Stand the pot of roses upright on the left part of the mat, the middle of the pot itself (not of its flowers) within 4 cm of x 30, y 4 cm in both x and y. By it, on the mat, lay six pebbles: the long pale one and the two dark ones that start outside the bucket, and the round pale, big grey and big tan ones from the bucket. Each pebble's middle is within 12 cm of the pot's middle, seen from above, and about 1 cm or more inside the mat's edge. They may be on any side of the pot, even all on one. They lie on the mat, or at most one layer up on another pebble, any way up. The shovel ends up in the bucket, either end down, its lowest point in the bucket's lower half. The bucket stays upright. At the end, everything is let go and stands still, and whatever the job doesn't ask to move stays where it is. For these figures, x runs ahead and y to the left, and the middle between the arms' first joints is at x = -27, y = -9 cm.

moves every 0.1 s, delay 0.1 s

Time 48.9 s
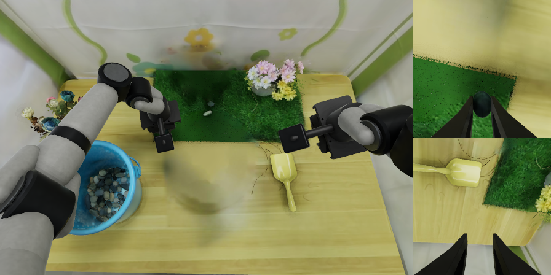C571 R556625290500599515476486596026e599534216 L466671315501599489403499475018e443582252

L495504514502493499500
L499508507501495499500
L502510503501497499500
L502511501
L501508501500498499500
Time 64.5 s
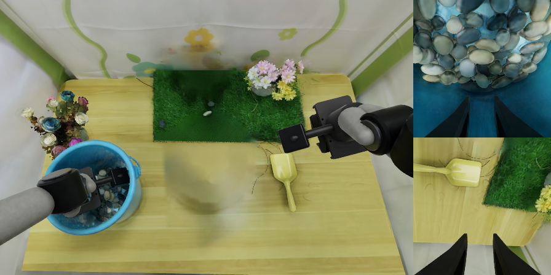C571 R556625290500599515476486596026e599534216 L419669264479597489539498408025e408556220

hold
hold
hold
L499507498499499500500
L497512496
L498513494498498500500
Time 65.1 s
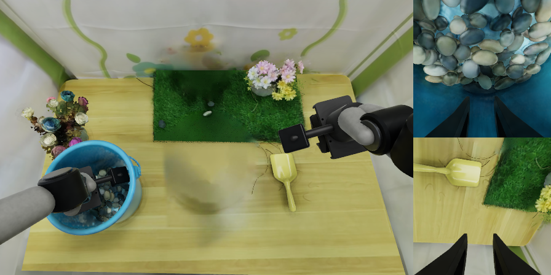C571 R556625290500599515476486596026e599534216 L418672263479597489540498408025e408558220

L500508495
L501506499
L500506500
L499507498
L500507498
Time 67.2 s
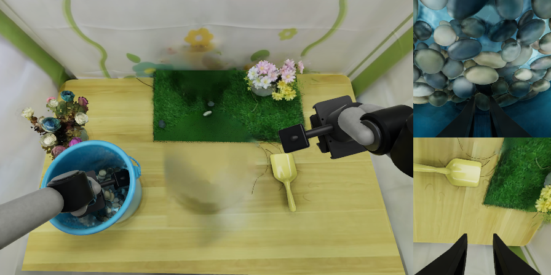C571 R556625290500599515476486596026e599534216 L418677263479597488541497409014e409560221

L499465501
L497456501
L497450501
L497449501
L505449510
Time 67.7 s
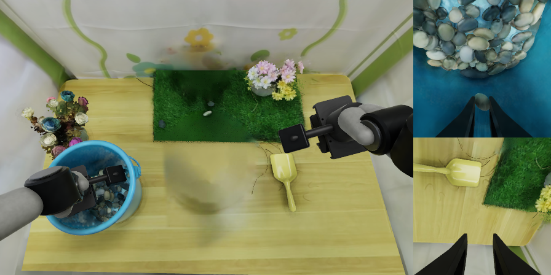C571 R556625290500599515476486596026e599534216 L419657263480597488541497409014e408550217

L513448521
L526455532
L533461539
L533474535
L527482530
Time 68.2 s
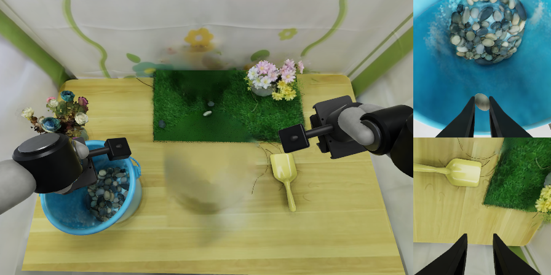C571 R556625290500599515476486596026e599534216 L431638276480597488541497409014e412542220

L524487526
L517491517
L518493519
L519494522
L526493529
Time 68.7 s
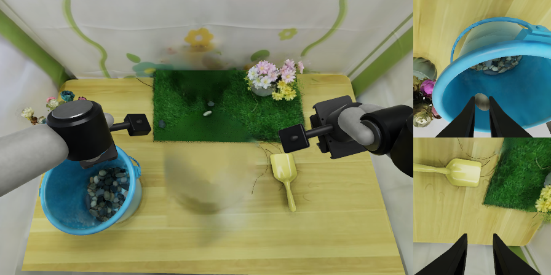C571 R556625290500599515476486596026e599534216 L440634286479597487542497409014e418544230

L520494520e518498519
L519499519e519500519
L520502522
L528503528
L522502517
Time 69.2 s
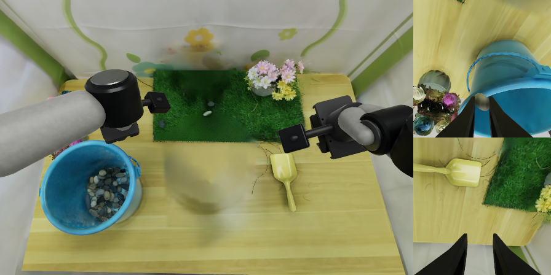C571 R556625290500599515476486596026e599534216 L451634298479597489541498409014e427546240

L518509515
L518514518
L524518522
L521512513
L517516511
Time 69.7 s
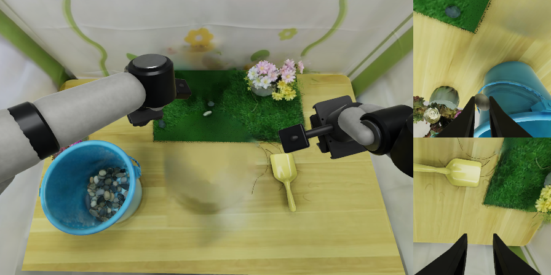C571 R556625290500599515476486596026e599534216 L461639307479597489541498409014e437553249

L515523514
L518530517e529521516
L517521509e523513511
L514521507
L510528508
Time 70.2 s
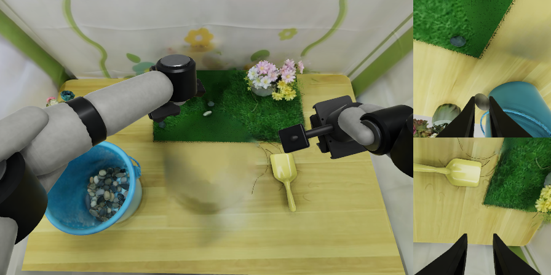C571 R556625290500599515476486596026e599534216 L467651314479597488542498409014e448562254

L510537508
L510526503
L509525503
L505527505
L504531503
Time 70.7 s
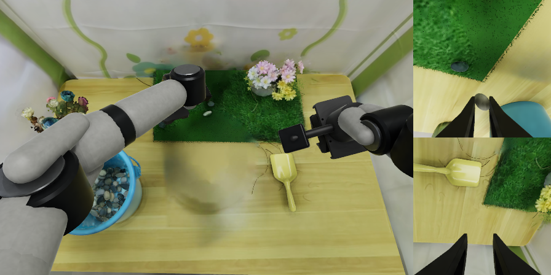C571 R556625290500599515476486596026e599534216 L470663317479597489542498409014e455569256

L505528499
L505515501
L503511501
L501510502
L500512500
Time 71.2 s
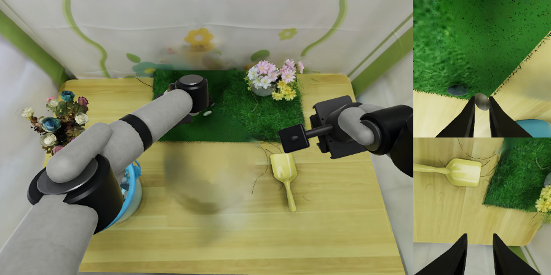C571 R556625290500599515476486596026e599534216 L471672317479597488541498409014e460576256

L501512499
L501509500
L501507501
L501506501
L500507500
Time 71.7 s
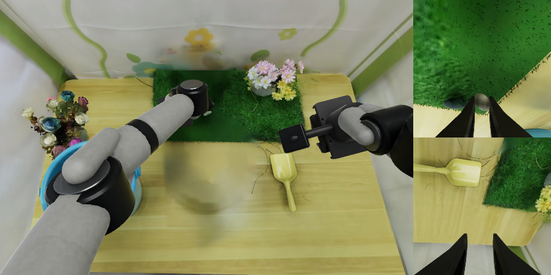C571 R556625290500599515476486596026e599534216 L471677317479597487542497409014e463579256

L501507500
L501504500500501501514
L500501501500501501512
L501499501500501500508
hold
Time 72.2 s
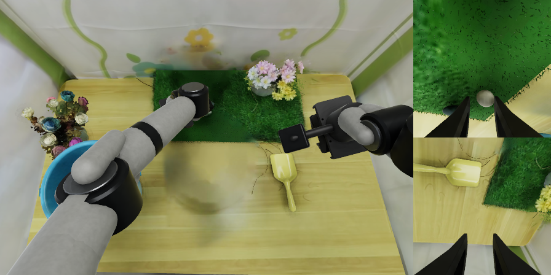C571 R556625290500599515476486596026e599534216 L471679317478597488541498409025e464580256

hold
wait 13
L500492500
L500484500
L497466500
L494454499500500500500
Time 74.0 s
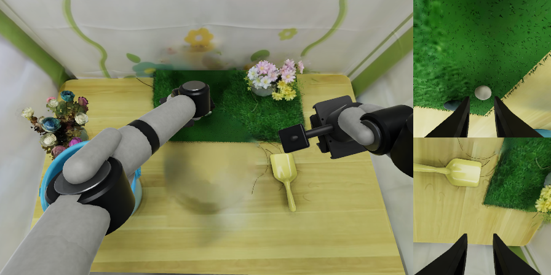C571 R556625290500599515476486596026e599534216 L472673316479597488539497408025e459575256

L487446496501502499500
L481443492502504498500
L472447484502504497500
L466451481502503498500
L461458475502503498500
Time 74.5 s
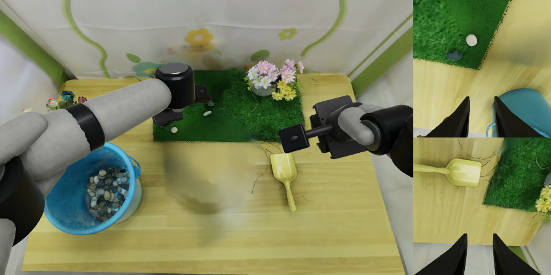C571 R556625290500599515476486596026e599534216 L465648309483598490531496405025e440557250

L461463472502504498500
L464473473502504498500
L467481476502503498500
L471485477502503498500
L482491486
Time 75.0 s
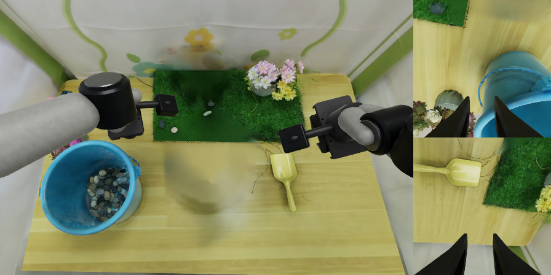C571 R556625290500599515476486596026e599534216 L450636296487599494523497403025e423543235

L481493486501501499500
L480496480501503498500
L471495474502503498500
L477496485
L480498486502501500500
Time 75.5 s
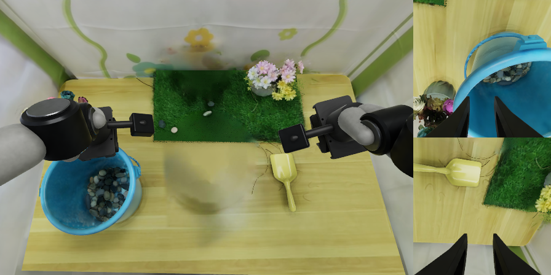C571 R556625290500599515476486596026e599534216 L439634286489599495519497402025e415537221

L481502482502504499500
L473505474501504498500
L478503484
L482507488502501500500
L484514486503504499500
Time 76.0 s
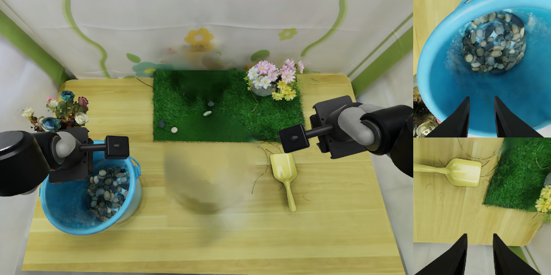C571 R556625290500599515476486596026e599534216 L431636279492600498513499401025e411535211

L477520476501504498500
L482515482
L488519490501501500500
L490527494502503499500
L487536487501503499500
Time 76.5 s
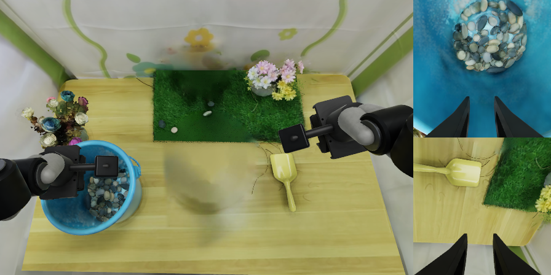C571 R556625290500599515476486596026e599534216 L424645272495600501507502400025e410536207

L491525489
L495524496
L497527502
L499532500
L503523498
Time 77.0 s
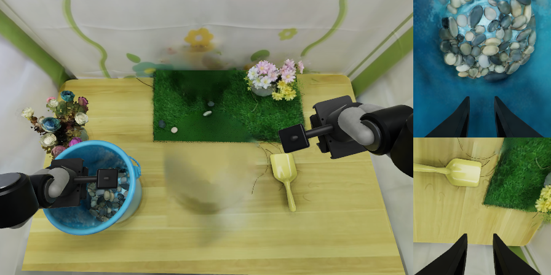C571 R556625290500599515476486596026e599534216 L421659268494600501506502400025e409541211

L501517500
L500514503
L500515502
L501514500
L500511502
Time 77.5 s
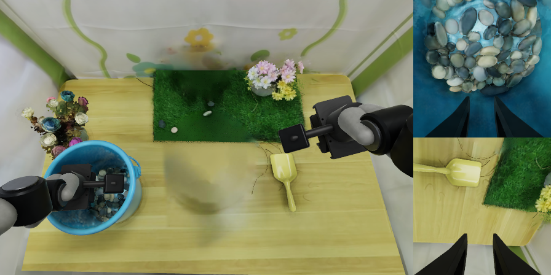C571 R556625290500599515476486596026e599534216 L421665268494600501506501400025e409546215

L500509502
L500508502
L501508501
L500508502
L500507502
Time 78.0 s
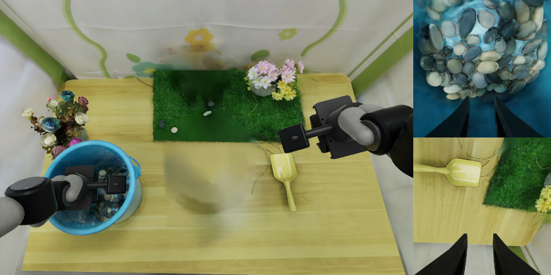C571 R556625290500599515476486596026e599534216 L421669268494600501506501400025e409548217

L500504502
L501502502
L501501502
L501501502
L500501502
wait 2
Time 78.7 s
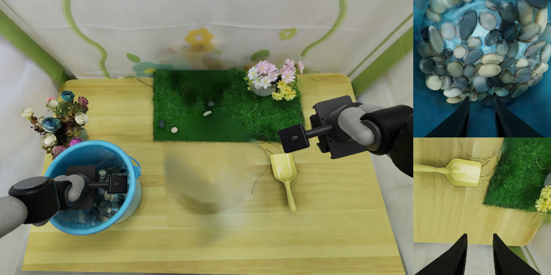C571 R556625290500599515476486596026e599534216 L421670268494600501506501400025e409550218

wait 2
L500506501
L500511501499501500500
L501513499
L502508498
L501506499
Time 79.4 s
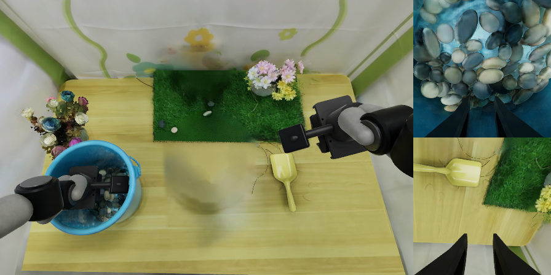C571 R556625290500599515476486596026e599534216 L421674268495600500506500400025e410552220

L500506501
L500507500
L501507500
L501507500
L500505500
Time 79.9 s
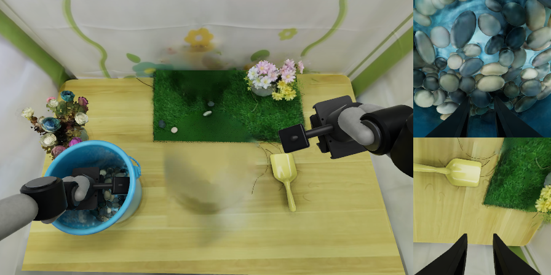C571 R556625290500599515476486596026e599534216 L421677269495600500506500400025e410554221

L501503500500500500495
L500501500500500500495
L500500501500500500490
L499500500500500500490
L499500500500501500490
